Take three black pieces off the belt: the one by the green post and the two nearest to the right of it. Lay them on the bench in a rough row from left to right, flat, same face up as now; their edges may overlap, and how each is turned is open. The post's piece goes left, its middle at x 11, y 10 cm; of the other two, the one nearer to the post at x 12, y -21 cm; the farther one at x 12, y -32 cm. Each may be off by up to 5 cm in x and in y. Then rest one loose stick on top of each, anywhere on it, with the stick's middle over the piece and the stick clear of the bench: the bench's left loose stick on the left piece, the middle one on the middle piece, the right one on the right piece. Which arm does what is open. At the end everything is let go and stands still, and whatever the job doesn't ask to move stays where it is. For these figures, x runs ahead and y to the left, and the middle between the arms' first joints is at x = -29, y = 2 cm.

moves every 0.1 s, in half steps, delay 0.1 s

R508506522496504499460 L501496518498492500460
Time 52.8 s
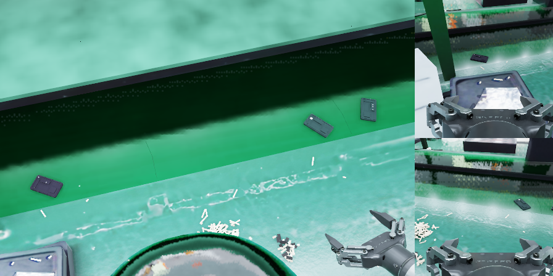C559 R568724339463559572588499547103e599676196 L408727304507559580600497494105e449689168

R519514544492508499460 L501490539498484500460
R522516561492512499463 L508480556500480500460e399466486
R523518565492512499482e554528575 L508478560500478500478e314418471
R522516569492512499493e596482586 L513492555494478499490e289418499
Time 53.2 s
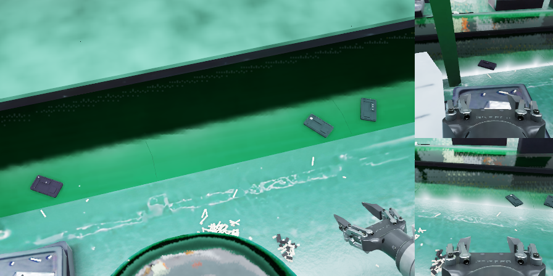C559 R572727348468563571591501540061e603682204 L407724313497559581600497506063e442689169

R517514540492506497500 L516500537494484497500e351446516
R516518537492506497500 L515502539492484499500e386486545
R523520555490512500500e576462585 L512500549494480499500
R527522566490512498500e581454604 L511490561500480500500
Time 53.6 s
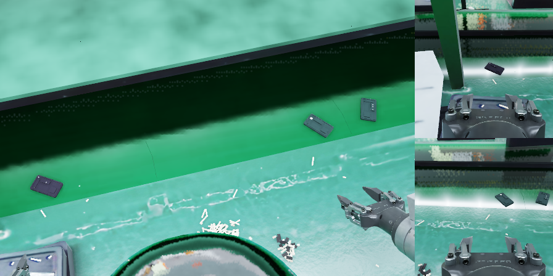C559 R575729359474567570594503533057e618679218 L408724321486563577598497521058e414681173

R519516540492506497500 L509492538500490500500e441516558
R518516538492506497500 L507498538498488500500e460528564
R523520555490510498500e536480582 L500508545498480500500
R528520568491512496500e539472598 L508506558500478498500
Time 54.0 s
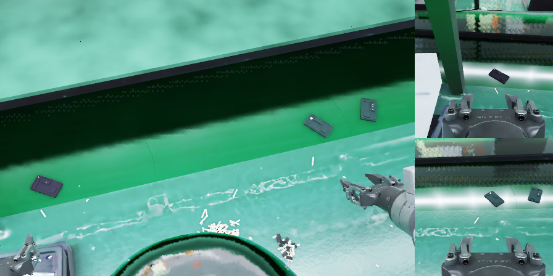C559 R579733369479571567596504527057e628673234 L409723330476563574594497533058e404689188

R522512545494508497500 L506506536498486498500e485536571
R521512542494508497500 L505510538498486498500e483526572
R525520555490512498500e522470583 L498518544498480502500
R530518570490514498500e523458600 L507524554498478498500
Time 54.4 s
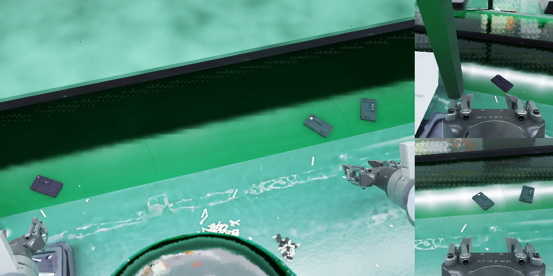C559 R583736379484576564598504520057e633670249 L409725338467564569589497546058e404700204

R526512545495508495500 L504514533498486498500e498522567
R523512543494508497500 L502520533498484500500e486510567
R525518555490512498500e496494570 L497528540496478501500
R532516571490514498500e493492582 L506540548496478497500
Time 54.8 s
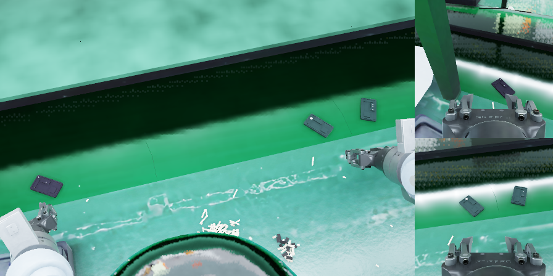C559 R587740389489580560599504512057e635666264 L410729346458566563582497557058e407708219

R526508547494508497500 L501524531498486500500e511514553
R524510545494508497500 L501528529496484499500e511510553
R525518555492512499500e488486569 L499536538498480500500
R530518568490514498500 L504546547496478499500
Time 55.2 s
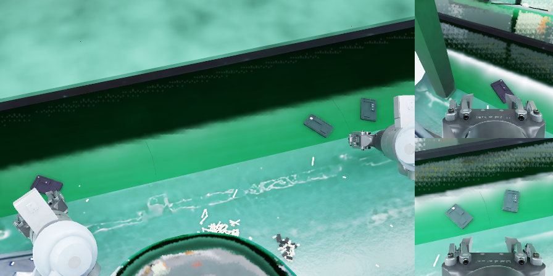C559 R591743400494583555600504505057e633665277 L410735354451567556573497568058e413713233

R528508546494510497500 L499532526496484501500
R526506549494510497500 L501530529498484500500
R523520555490512498500e479476573 L500538536496478499500
R529516564492512497500 L503544541494478497500
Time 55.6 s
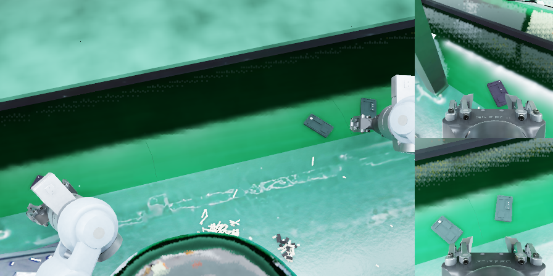C559 R595746410498586550600503498057e630663290 L410741361444568548563498577058e422716243

R528506548496510497500 L501534527496484497500e548506541
R520510536494508499500e482482545 L494522521498486502500
R519514532494508499500e479478547 L500520522498488500500
R518510534496508497500 L502522523498488498500
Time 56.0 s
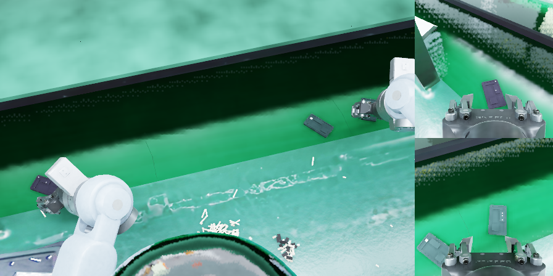C559 R599749419502589546600502491057e625659301 L411747367440569540554498584058e435719252

R515510527496506497500 L497516518498490500500
R511510520 L501514514498492500500
R509508516498504500500 L500510510498494500500
R508506512e490482523 L499508508498494500500
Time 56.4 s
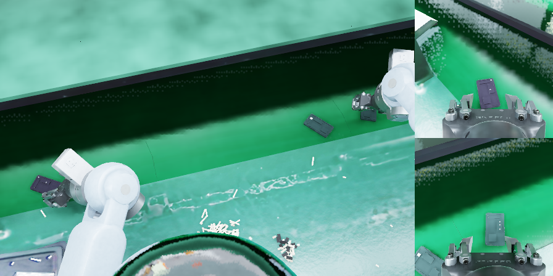C559 R601750424505589545599501488057e622658307 L411750371438570536549499587058e439718258

R506506511496502499500e490480523 L499506508
R510504512 L501508508498496500500
R506504513498504500500 L501506508500494500500
R504506509 L501506508
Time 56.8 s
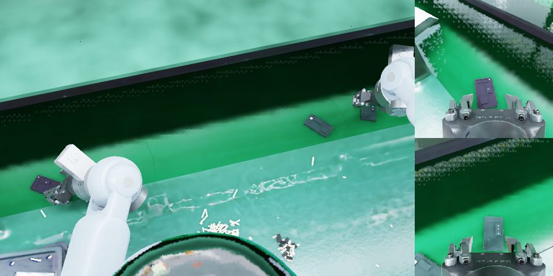C559 R602752426506590543599500486057e620656311 L411752373437570533546499589058e442718261

R503502507e496486511 L499504504
R504500503e499484508
R506498501
R506498501
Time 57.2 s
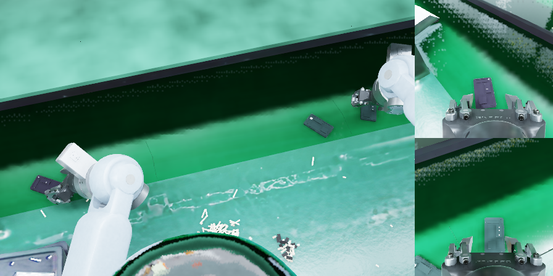C559 R601752427506591542599500485057e618655313 L411752373436570532545499589058e443717262

R504500499
R504500501
hold
hold
hold
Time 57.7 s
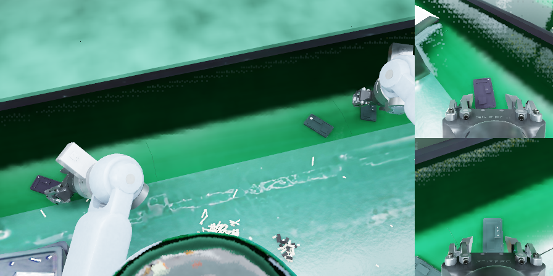C559 R602752427506591542599500485057e618655313 L411752373436570532545499589058e443717262

hold
R502502500 L496502499
R506504503 L492504499
R508506503 L490506498
R505508505e496484511 L487508496
R501508504e494480513 L487510496
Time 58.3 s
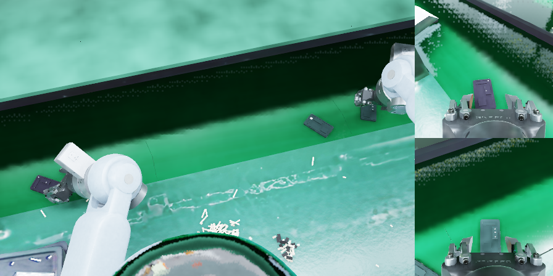C559 R603753428506590542599500485057e618654313 L410752374436570533545499589058e442717262

R505504505 L487508496e480496500
R505504505 L489508496e477496502
R503506505 L486506498
R503506505e494486511 L490508498
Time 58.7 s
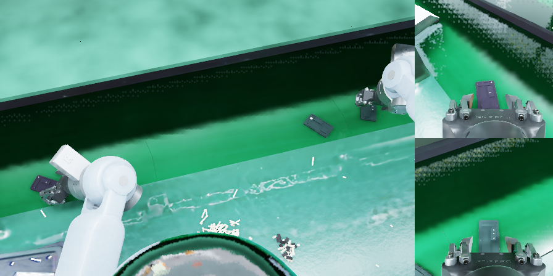C559 R605754428506590542599500485057e617652315 L407754373436570533545499589058e439717261

R500510502e494484513 L494510499
R502510502 L496512497
R498510502 L498512498
R498508502 L497512495
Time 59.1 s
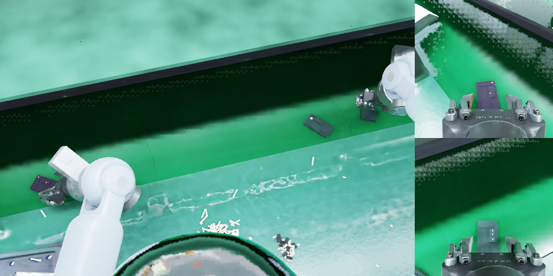C559 R605755429506590542599500485057e616650316 L407755373437570533545499589058e438717261

R498510500 L498510498
R498510500e494486511 L498508498
R498510500e494482511 L498508498e487496502
R500504502 L498508498e485496503
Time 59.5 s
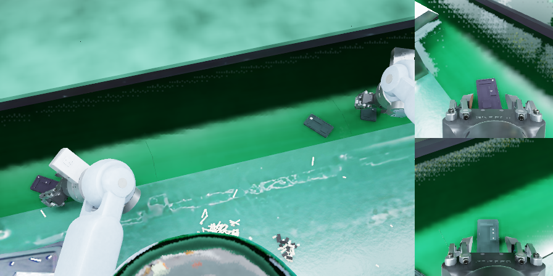C559 R605757429506591542599500485057e616649317 L407757373437570533545499589058e438717261

R498506500 L496508497
R496508499 L498508498
R500500500 L500500500
R500500500
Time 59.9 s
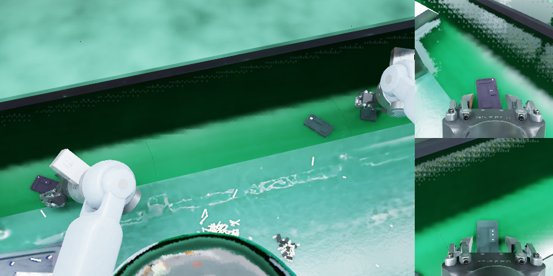C559 R605757429506590543599500485057e615649318 L407758373436570533545499589058e437717261

hold
hold
hold
hold
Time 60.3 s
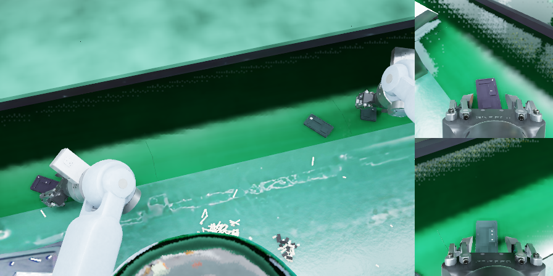C559 R606757429506590542599500485057e615649318 L407758373436570533545499589058e436717261

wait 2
R496500499500500500460 L496502497502500500460
R492498499500500500460 L494502497502500500460
R492500499500500500460 L496502497500500500460
R492500499500500500463 L500502500500500500460
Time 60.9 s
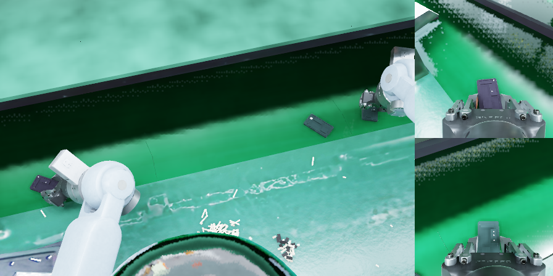C559 R606757429507590542599500484038e615648318 L406757373436570533545499589040e436717260

R494488499500500500463 L500490500500500500460
R494474499500500502463 L500476500500500498460
R500462502 L500462502
R506456503e511468496 L497456504
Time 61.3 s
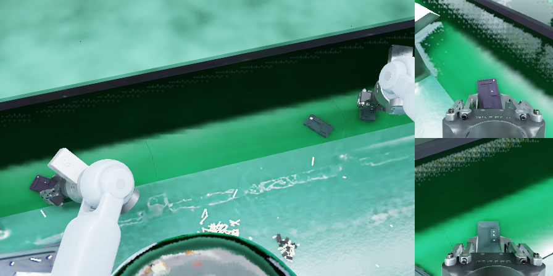C559 R604755429506591542599500485038e616647318 L406755373437570532545499589040e436717261

R502472502e506474499 L500474502
R504488501 L502490502
R505500497
R504498499
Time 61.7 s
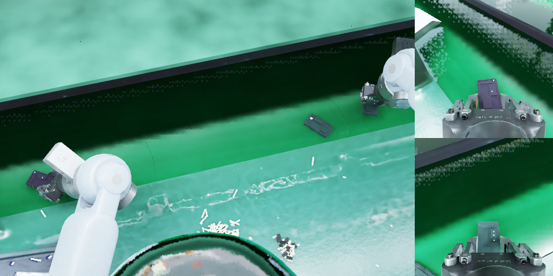C559 R604750429506591542599501485038e617644318 L406751373437570533545498589040e437717261

R506498499
R506498499
hold
hold
hold
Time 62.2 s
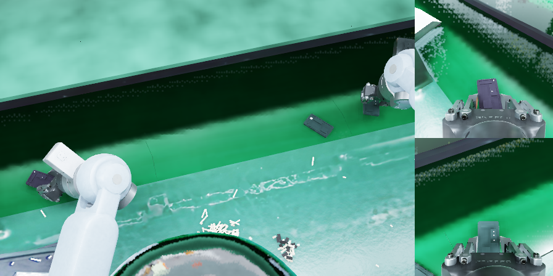C559 R605750429506591542599500485039e617643317 L406751373437570533545498589040e437717261

hold
R490500486500496500490 L515496495500508502490
R481500472500492500490 L528494489500516502490
R470502454500488500490 L546492482500524500490
R460500442500486500490 L553488477500530500490
R464502451500488500490 L544490483500524500490
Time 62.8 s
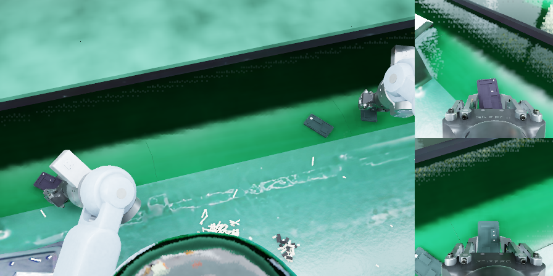C559 R601750423504590543599500490039e621642313 L412750370441570540556499583040e435718255

R462502453500488500490 L542490483500522498490
R461500444500486500490e521480473 L550490481500528498490
R465502447498486500490e518480477 L544492479502524500490e460494464
R462500449498486500490 L547492478502524500490e453492465
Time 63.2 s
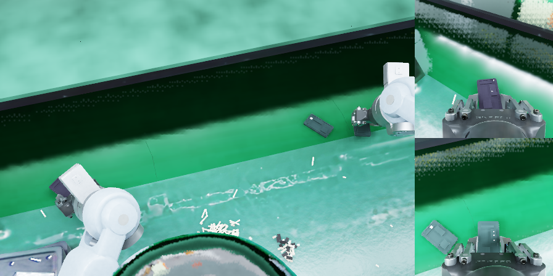C559 R595750412501590543600500498039e626639307 L422748366449570550570499572040e431719246

R457500444500486500490 L551492477500530500490
R464502449500488502490 L547496478500526500490
R463502447500486502490 L543496477500524500490
R462500442500486500490 L550500472500528500490
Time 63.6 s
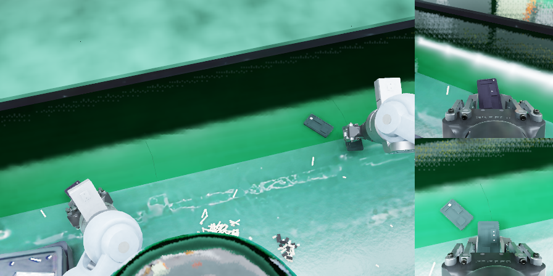C559 R588750402497590543600500507039e629638301 L431747362459570559581499558040e423717239

R463504447498488500490 L543500475500524500490e451480477
R463502447500486500490 L543502473500524500490e444476482
R462502440500486500490 L548500472500528500490
R465504445498488502490 L543502473500524500490
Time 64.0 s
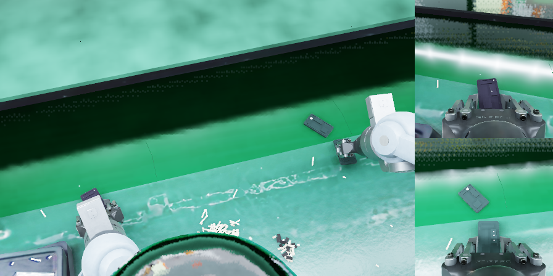C559 R581750392494590543599499516039e632637296 L440747356470570565591499542040e414713234

R463502447498486502490 L544504471500526500490
R462502440500486500490 L546506468500530500490e433460490
R465504445498488500490 L538506470498524502490e435460503
R463502445498486502490 L539504473500524502490
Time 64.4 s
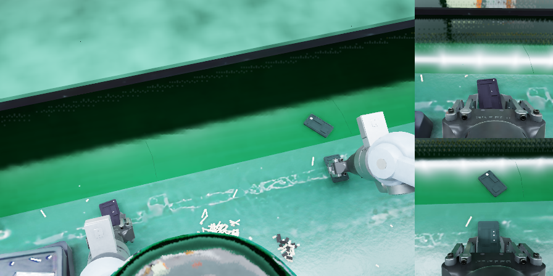C559 R575750381490590542597500525039e635636291 L449748350483570569597499524040e404707229

R464500441500486500490 L548506468500528500490
R467504445498488500490 L538508468498524500490
R466506449498488502490 L538508470500524500490e450458509
R470508452500488500490 L540512471500528500490e445452514
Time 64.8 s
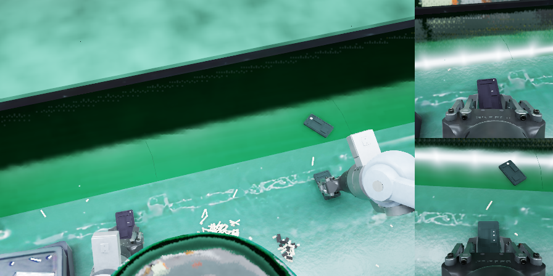C559 R568750371486590541594500533039e636635288 L458749344496570571600499507040e396701228

R478508462498490500490 L526510480500520502490
R487514479 L512514490500506502490
R496522491 L510524492500504500490
R496522491 L505524495e487488514
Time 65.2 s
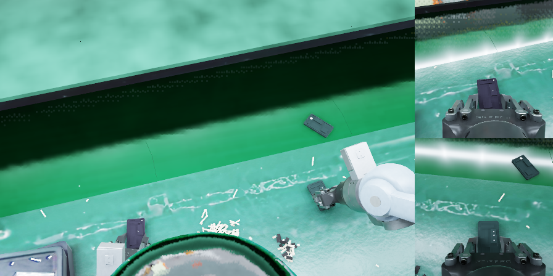C559 R565752365484590540593500538039e636635287 L463751341503570572600500496040e390696230

R498514498 L497520495e485486518
R500506502500500500519 L494508501500498502516
R500504500500500500519 L496504499498498502516
R500490500500500500516 L498488500498500500514
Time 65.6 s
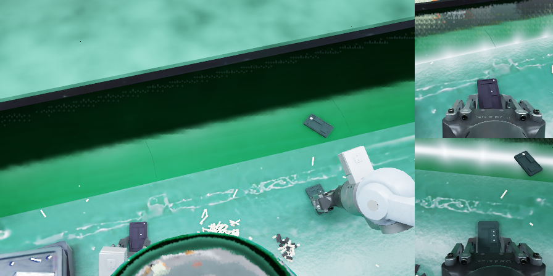C559 R564754364484590540593500538045e636636288 L463754340504570572600500495045e388695232

R500476498500500500506 L498474500500500500507e485486514
R501468496 L496466497e483482513
R501470494 L499468492
R499484496 L501482494
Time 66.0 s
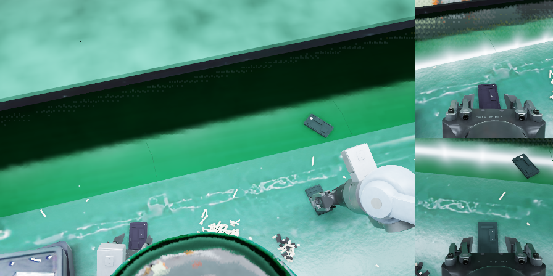C559 R565750363484591539593500538056e637635285 L463749340503570571600500496054e387693233

R498494500 L500494498
hold
hold
hold
R501498516500496500500 L482496509494494499464
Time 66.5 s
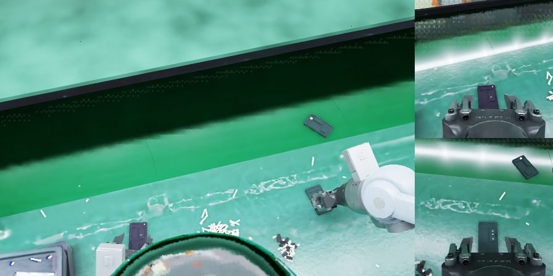C559 R565748363484590540593500538056e637635284 L463748340504570571600500495054e387693234

R503500529500490500500 L466490518491488496464
R507500550502486500500 L449480534491480496473
R511502561500486500500 L443482535485476495490
R513500553500490498500 L452482532489482496500e490486543
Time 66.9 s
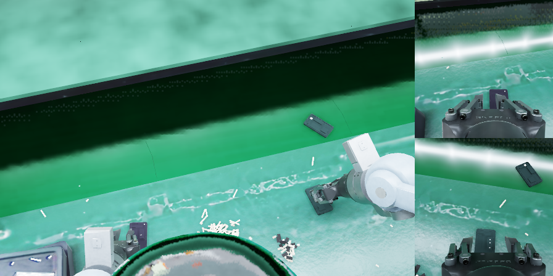C559 R565748369480590538589501545056e636635286 L456746343498576565600497506021e387693237

R512500557502488498500 L449482536491482496500e483476548
R509504561500482500500 L437486533484476497500
R512502557500488500500 L445484533488480498500
R515500562500488498500 L446492527489480496500e485474538
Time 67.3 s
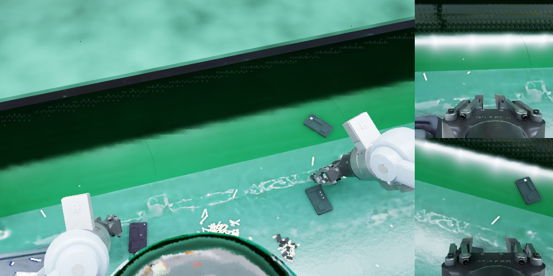C559 R566749380476590536584501554056e634636293 L445743349492582556598495521021e385691245

R512502569500482498500 L435502521483474495500e478464541
R514500557502488498500 L440498520490480500500
R517502554500490500500 L443508512490482498500
R512506559498484500500 L435522501483476495500e481468517
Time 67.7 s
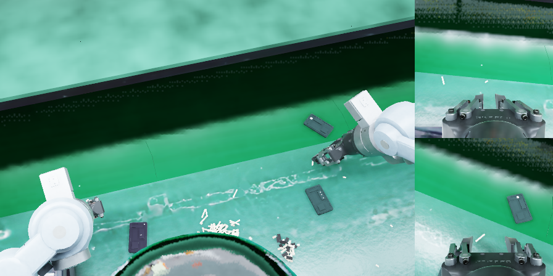C559 R568748391473590533577500563056e630636300 L435742352488587547594495535021e383686252

R514502557500488498500 L438514505486478498500e478460520
R517504554500488498500 L441518502488480498500
R513508553500486498500 L444526494487480496500
R513506555502488498500 L440524495486480498500
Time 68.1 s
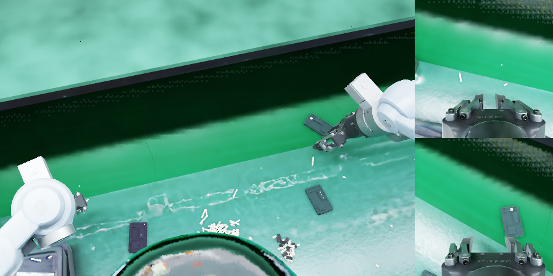C559 R569749401469590529570501572056e626636307 L425746352485592535587495548021e380681254

R512506533500494500500e476490530 L462512499492488499500e483466513
R512510523500496498500e479490527 L471510503494490499500e481462517
R510510524500492498500 L469510505494490501500
R506510523500492500500 L469512505494490499500
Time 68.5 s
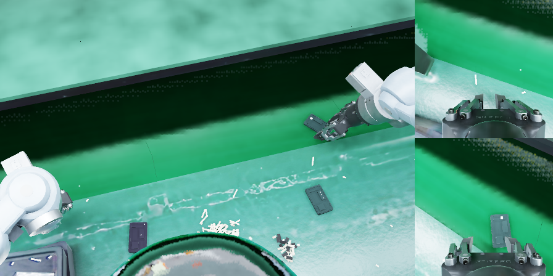C559 R570750408467590528565500576056e621635314 L417749351484595528583498556021e378676256

R510510522500496498500 L475510502494492499500
R508512514498496498500 L481508505496492499500e489472514
R502508511 L487506506496494499500e487466516
R504508511500496500500 L481504503496496499500
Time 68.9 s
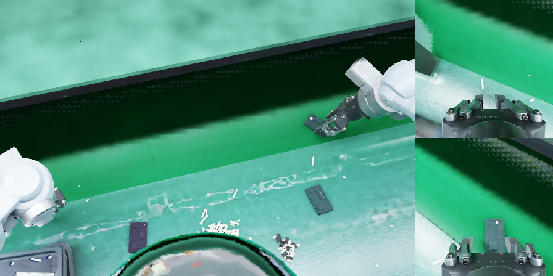C559 R571751412466590527562500578056e618636317 L414751352483596524579499561021e377674258

R504508509 L483504503498494500500
R506508509498498498500 L484506501498494500500
R503508509498496498500 L486506501e492476509
R501506506 L492504501e492476509
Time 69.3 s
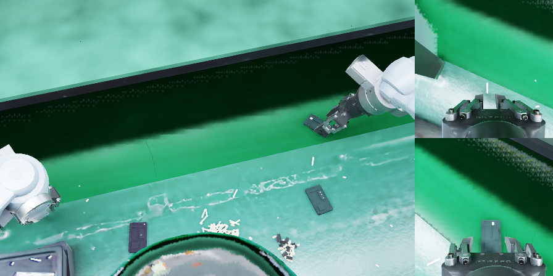C559 R571752414466590526561500580056e616637319 L411751352483596521578500563021e376672260

R504504501 L492500501
R502504498
R500504498
hold
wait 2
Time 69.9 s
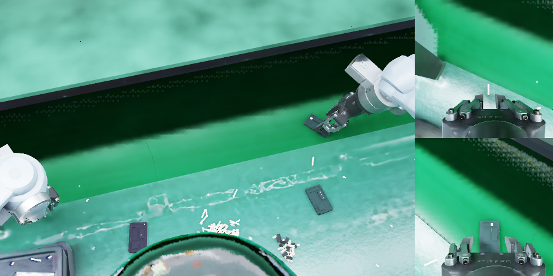C559 R572753415466590526560500580056e615637320 L410752352483596521577500563021e375669260

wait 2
L497504504
R500504502 L493510507498498500500
R499504504 L492512511
R499504504500502500500 L496512511e498486514
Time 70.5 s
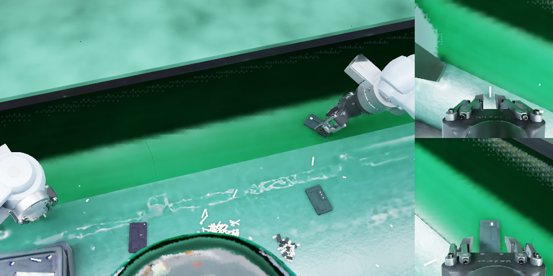C559 R571753415466591526560500580056e614638321 L409753353483596520577500564021e375669261

R499504504 L499510506e494480511
R499504504 L496506501
R499502506 L498504500
R499502506 L500504500
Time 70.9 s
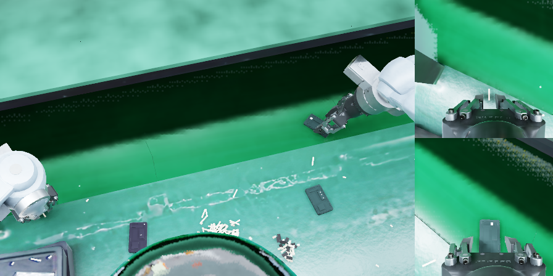C559 R572754415466591525560500580056e614638321 L408755354483596520577500564021e375667263

R497506506
R497510504 L500504500e495482507
R499510504 L500504500e495478507
R501506504 L498504498
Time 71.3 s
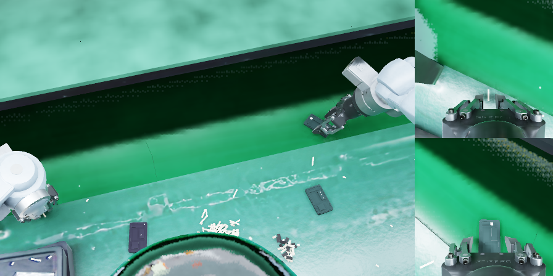C559 R571756415466591525560500580056e613639322 L409755355483596521577500564020e375665263

R499504504 L499506496
L501506496
L501506496
R499498504 L501506496
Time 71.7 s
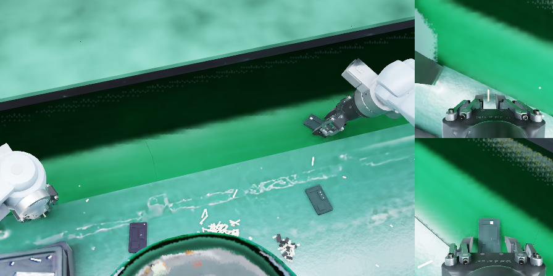C559 R571758416466591525560500580056e612640322 L409755355483596521577500564020e374664264

R497498504 L501506496
L499506496
L499506496
L501506496
L501506496
R500500500500502500460 L501508494500500500491
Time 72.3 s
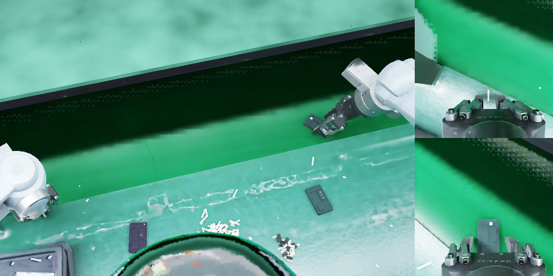C559 R571757416466591526560500580056e612640322 L409755355483596521577500564020e374664264

R500500498500502500460 L501510492500500500491
R500500498500500500460 L500510490498500502482
R502500498500500500463 L500510490498500502485
R504486499500500500463 L501498492498502502492e495484505
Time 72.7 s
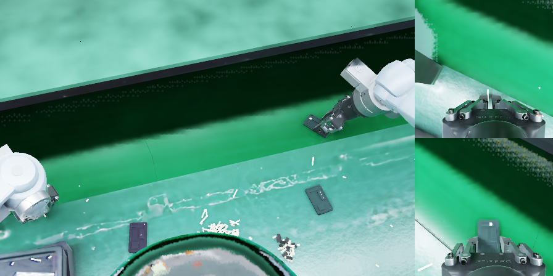C559 R571757416466591526561500579038e613640322 L409755355483596521576499565005e374664264

R504474501500500500463 L503486492e493478505
R500464502 L511476494
R498462500 L519468495
R498476498 L515480497
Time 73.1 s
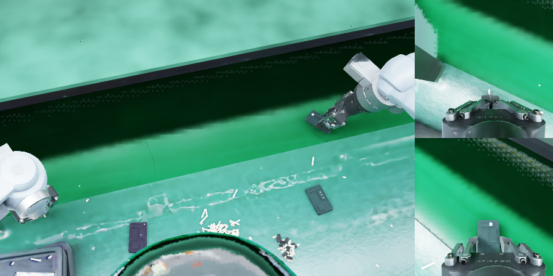C559 R571752416466591526561500579039e614638321 L410752353482596520577500564001e373661264

R498492498 L506492501
hold
hold
hold
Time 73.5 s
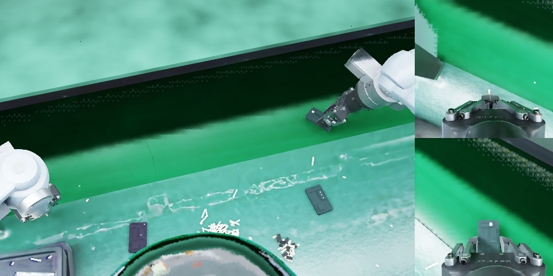C559 R571750416466590526561500580039e615636320 L411751353483596521577500564001e373661265

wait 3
R488500477500508500490 L519498495
R475500457500514500490 L538498493
R454498437499514504490 L556500492
R447496434499514504490 L559500488
R449498432500514502490 L559500486e509494528
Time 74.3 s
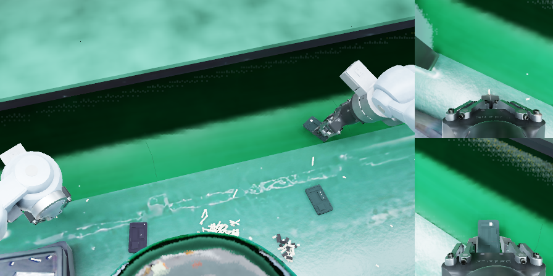C559 R568750408470591530569499572039e621636314 L418750351482596520576500565001e375662267

R462500453500508502490 L542500491e504484523
R462498451498508502490 L542498493
R463498445500516502490e514492480 L552498491
R451500430500514502490e514492480 L565498487
